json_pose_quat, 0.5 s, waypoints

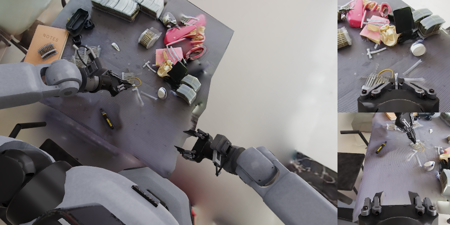R 299 33 100, -6 71 -71, 100 8 0, 57. L 362 308 46, 51 -28 -81, -47 -88 1, 5. Camera 148 -28 970, 22 16 -96, 59 -80 0
{"right": {"position": [0.299, 0.033, 0.100], "rotation": [0.282, -0.626, -0.679, -0.260], "gripper": 0.057}, "left": {"position": [0.362, 0.308, 0.046], "rotation": [0.077, 0.924, -0.231, 0.294], "gripper": 0.005}}

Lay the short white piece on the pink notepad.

{"right": {"position": [0.298, 0.033, 0.100], "rotation": [0.283, -0.625, -0.679, -0.260], "gripper": 0.058}, "left": {"position": [0.429, 0.316, 0.087], "rotation": [0.127, 0.851, -0.455, 0.231], "gripper": 0.000}}
